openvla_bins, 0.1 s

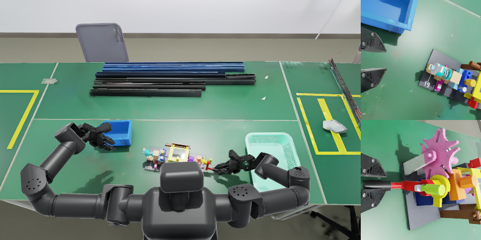R 230 318 1383, -75 35 57, 19 -70 68, 21. L -398 152 1271, 41 41 82, 25 81 -53, 29. Camera 1384, -1 -54 -84

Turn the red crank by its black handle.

127 128 126 128 128 128 0 128 128 128 128 128 128 71
